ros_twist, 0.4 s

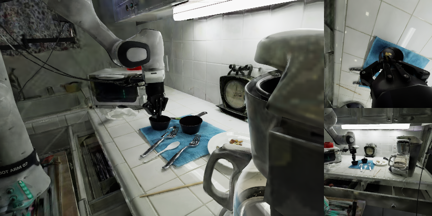R 498 -67 48, -3 -2 -100, 95 30 -4, 9. Camera 162 -696 374, 47 81 -36, 85 -52 -7

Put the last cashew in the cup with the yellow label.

twist: {linear: {x: 0.000, y: -0.001, z: -0.014}, angular: {x: -0.01, y: 0.01, z: -0.01}}
gripper: {position: 0.020}
